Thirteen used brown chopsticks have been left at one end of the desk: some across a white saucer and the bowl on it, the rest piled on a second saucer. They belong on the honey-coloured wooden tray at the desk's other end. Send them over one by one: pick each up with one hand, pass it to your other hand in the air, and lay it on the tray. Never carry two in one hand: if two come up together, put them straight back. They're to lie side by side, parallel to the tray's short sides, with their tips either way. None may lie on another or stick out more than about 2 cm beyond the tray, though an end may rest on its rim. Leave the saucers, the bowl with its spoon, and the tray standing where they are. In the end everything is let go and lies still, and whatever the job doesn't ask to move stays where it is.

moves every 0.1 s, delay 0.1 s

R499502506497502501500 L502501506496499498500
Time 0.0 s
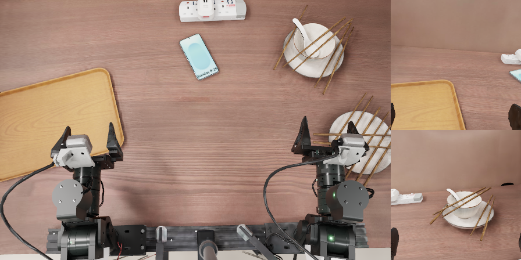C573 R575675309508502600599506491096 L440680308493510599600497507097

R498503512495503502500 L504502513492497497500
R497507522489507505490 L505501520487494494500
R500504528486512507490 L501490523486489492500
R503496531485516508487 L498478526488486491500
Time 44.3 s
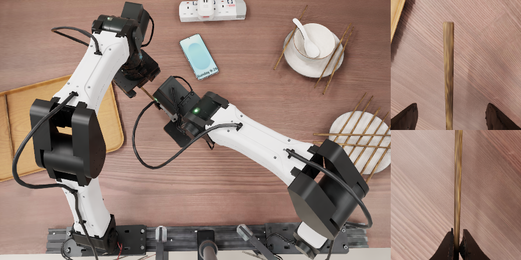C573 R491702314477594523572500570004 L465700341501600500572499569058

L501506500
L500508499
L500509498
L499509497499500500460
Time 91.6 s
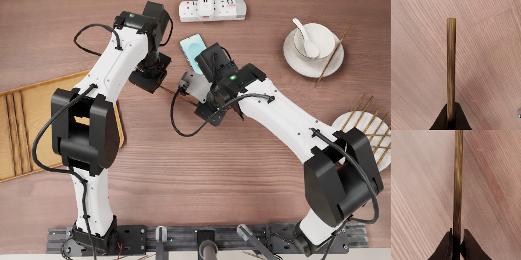C573 R506701325470594515550502587005 L473704343500600497550503586003

L502495502
L502494502
L502495502
R502499501501500500519 L502495502
R502499501501500500519 L502495502
R504493500501500500514 L496495505
R507488499 L490494509
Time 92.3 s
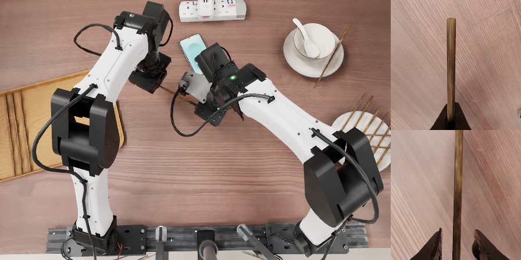C573 R506701324471594514550502587022 L473704343500600497550503586003

R519484502501503500500 L478495513
R528481506502507501500 L467495516501502499497
R539482512503513501500 L458494514502506499497
R544489513503517501500 L456494511503510499497
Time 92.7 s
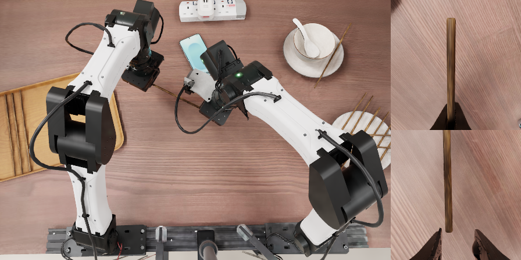C573 R512697326471594517555502584022 L465705345500600496549504587003

R546498509500521500500 L458495504503513499497
R548506506499523499500 L458496497502515500497
R547508507499525498500 L458494493502516500497
R546507506499526498500 L457488494504516499497
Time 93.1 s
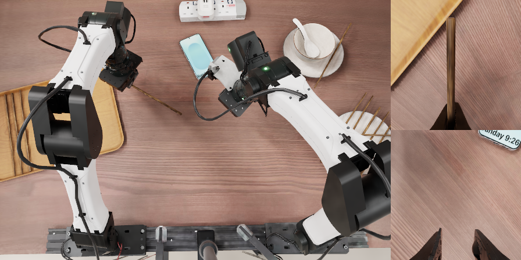C573 R526696331476594524574502567022 L450709344501600492558506581003

R544506506499526499500 L456484495505517499497
R544506506500527499500 L456483495506518500497
R544505506500527499500 L457485494506518500497
R543506504499527498500 L457486493505519500497
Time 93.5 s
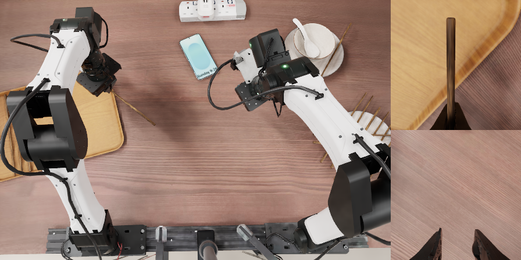C573 R537697335483594529589502546022 L436710341502600492568504573003

R543506504500527499500 L456486493505519500497
R543506504500527499500 L456487494506519500497
R543506503499528498500 L456487494506520500497
R542506503499528498500 L457486493505520501497
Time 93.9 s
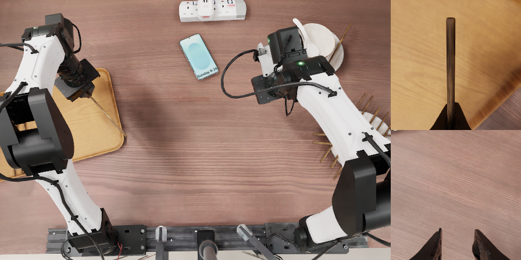C573 R547697338490594532597502524022 L423711339502600493577503564003

R543506504500528498500 L457486494505520501497
R544507505500528498500 L457487494505519501497
R545508506499528498500 L455488495505519501497
R544509507499527498500 L454489496505518501497
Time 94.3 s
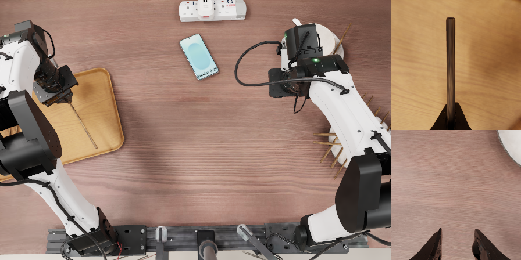C573 R559697341499594534600502497022 L410711335503600493585501552003

R545509510499527499500 L454490498505518502497
R546506512500527498500 L453492500505518502497
R548504513500527498500 L453496499504517501497
R548505512500526498500 L454498498503516501497
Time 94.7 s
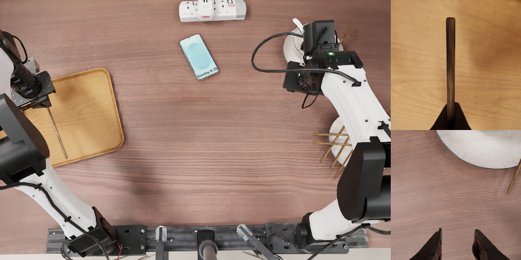C573 R571699345508594532596502471022 L396711333503600495591499540003

R536506507499519498500 L467496500503513501497
R531511504499515498500 L473500502503511502497
R527513504498513498500 L476503502503509502497
R528514505499512498500 L476506502502508502497
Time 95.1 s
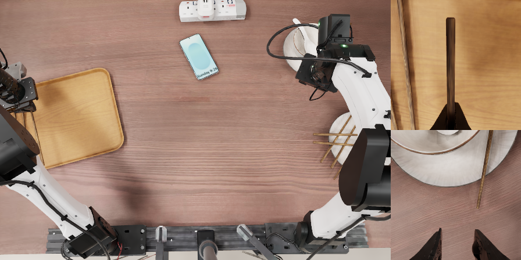C573 R581702347513595529589502454022 L388714330504600495595498531003

R524511505500510498500 L478503503503506502497
R518511503500506498500 L482502505503504502497
R514511503500504498500 L487502507504503503497
R512513502499503498500 L489503507504503503497
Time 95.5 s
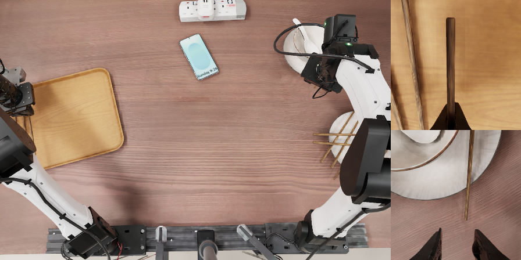C573 R583704349515594529587502450022 L385717330504600496596498529003

R512514500499502498500 L491503504502502502497
R512514499499502498500 L494506499
R512515498499502498500 L494509498
R511518495497502498500 L494509498
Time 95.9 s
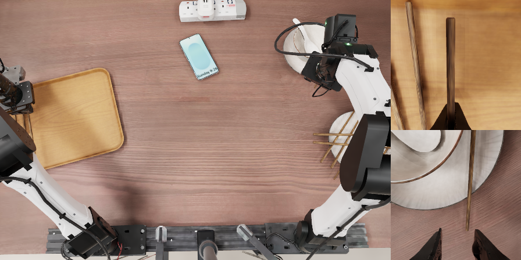C573 R585705351515594531586503449022 L384719332502600498596499528003

R510519493496502498500 L495508496
R509517491496501498500 L496505496
R509514491496501498500 L496503496
R509513490496501498500 L495501497
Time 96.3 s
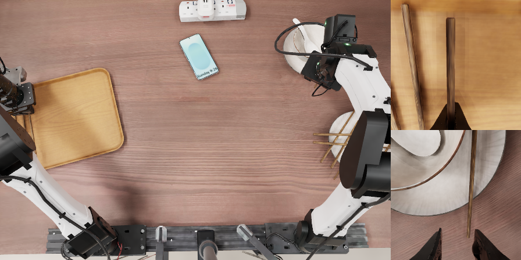C573 R585706352515594532586503449022 L384721332502600498596499528003

R509513490496502498500 L495501497
R509513490496502498500 L495501497
R509513490496502498500 L495501497
R509513490496501498500 L495501497
R509513490496501498500 L495501497
R508513490496501498500 L496501497
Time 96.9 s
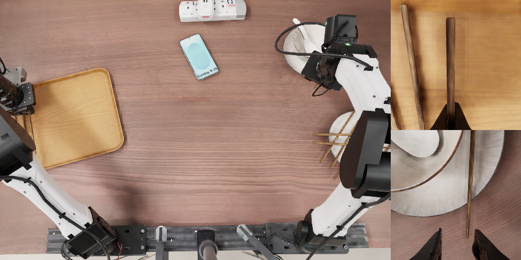C573 R586706351516594531586503448022 L384721332503600498596498527003

R506512491496501498500 L496501497
R506512491496501499500 L496501497
R505512491497501499500 L496501498
R505511492497501499500 L496501498
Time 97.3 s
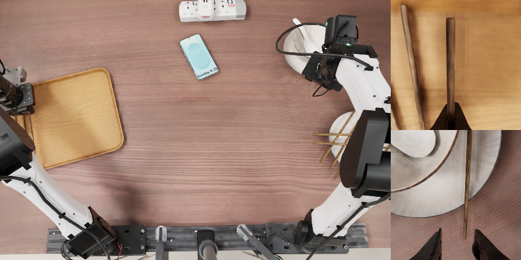C573 R586707351516594531586502448022 L383721332503600498596498526003

R505511491497501499500 L496501498
R505510492497500499500 L496501498
R505510492497500499500 L496501498
R505510492497500499500 L497501498
R505510492497501499500 L497501498
R505510492497501499500 L497501498
R504509493497500499500 L497501498
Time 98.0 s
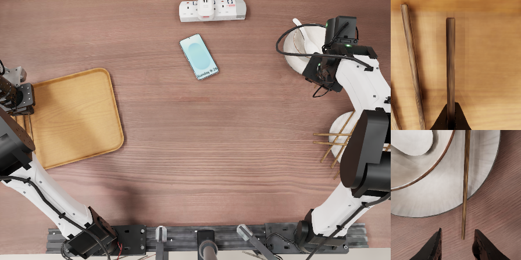C573 R586707351516594530585502448022 L383721332503600498596498526003

R503508494 L497501498
R503508494 L497501498
R504508494 L497501498
R504508494 L497501498
R503508494 L497501498
R503508494 L497501498
R503508494 L497501498
R503508494 L497501498
R503508494 L498501498
R503506495 L498501498
R502503498 L498501498
